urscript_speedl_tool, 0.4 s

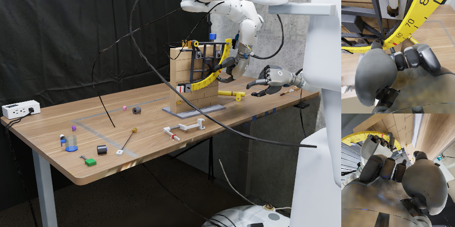R 339 377 1417, -80 41 43, 57 76 33, 31, tips -81 -143 223, -79 -183 224, -38 -138 130, -17 -140 127, 0 -149 119. L 201 326 1514, -75 22 63, 52 78 35, 26, tips -54 153 218, -56 190 220, -22 149 125, -2 151 121, 15 158 110. Camera 496, 0 32 95, 100 0 0

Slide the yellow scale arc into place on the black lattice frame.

speedl(in_tool([0.000, 0.000, 0.000, 0.00, 0.00, 0.00]), a=5) # right
rq_move(174) # right
set_thumb([0.000, 0.000, 0.000]) # right
set_index([0.000, 0.000, 0.000]) # right
set_middle([0.000, 0.000, 0.000]) # right
set_ring([0.000, 0.000, 0.000]) # right
set_little([0.000, 0.000, 0.000]) # right
speedl(in_tool([-0.008, -0.006, 0.002, 0.00, 0.00, 0.00]), a=5) # left
rq_move(255) # left
set_thumb([0.000, 0.000, 0.000]) # left
set_index([0.000, 0.000, 0.000]) # left
set_middle([0.000, 0.000, 0.000]) # left
set_ring([0.000, 0.000, 0.000]) # left
set_little([0.000, 0.000, 0.000]) # left
